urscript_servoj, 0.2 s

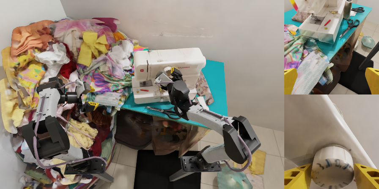R joints 33 83 47 35 28 -53, 412 -137 278, 100 8 -2, 6 -59 80, 53. L joints 19 87 70 -71 64 87, 297 258 218, 32 -84 -45, -93 -36 1, 93. Camera -140 27 888, 56 -2 -83, -2 -100 2
servoj([0.5729, 1.4403, 0.8131, 0.6078, 0.4931, -0.9320]) # right
rq_move(111) # right
servoj([0.3370, 1.5108, 1.2215, -1.2474, 1.1145, 1.5149]) # left
rq_move(3) # left

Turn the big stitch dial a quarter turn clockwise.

servoj([0.5654, 1.4364, 0.8076, 0.6128, 0.4729, -0.2496]) # right
rq_move(221) # right
rq_move(1) # left
